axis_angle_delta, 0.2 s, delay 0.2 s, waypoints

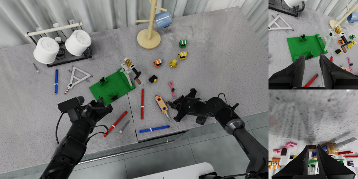R 345 -219 26, 43 42 -80, -71 71 -1, 15. L 371 93 168, 76 -28 -58, -2 -91 41, 27. Camera 141 -2 759, 39 -7 -92, -20 -98 -1

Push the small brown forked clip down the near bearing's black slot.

right position: 1.4 1.8 5.0; rotation: -0.62 -0.38 0.68 14.1; gripper: 0.0
left position: 0.0 0.0 0.0; rotation: 0.54 0.02 0.84 0.7; gripper: 2.8
